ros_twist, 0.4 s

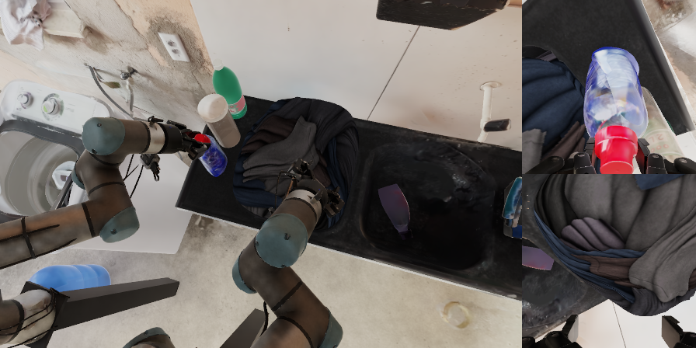R 604 -456 291, 65 -14 -75, 48 84 26, 87. L 641 -89 249, 43 -25 -87, 53 85 2, 45. Camera 389 -446 960, 26 20 -94, 28 -95 -13

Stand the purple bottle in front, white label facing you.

right_twist: {linear: {x: 0.000, y: 0.000, z: 0.000}, angular: {x: 0.00, y: 0.00, z: 0.00}}
right_gripper: {position: 0.088}
left_twist: {linear: {x: 0.001, y: 0.002, z: -0.010}, angular: {x: 0.00, y: 0.00, z: 0.00}}
left_gripper: {position: 0.005}
